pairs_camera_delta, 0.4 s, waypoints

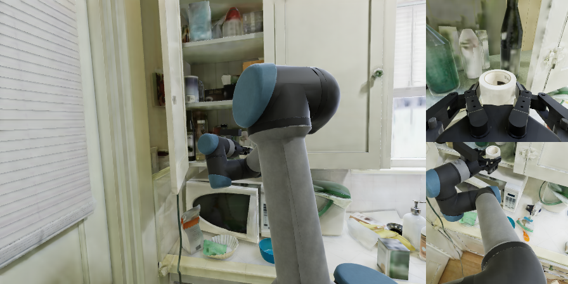R 150 46 953, 60 14 79, 79 3 -61, 57. Camera 554, -3 -100 -9

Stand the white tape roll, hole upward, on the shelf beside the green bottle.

position x=+7 y=+3 z=+21 rotation rx=+0.4 ry=+0.0 rz=-0.4 grip=-40
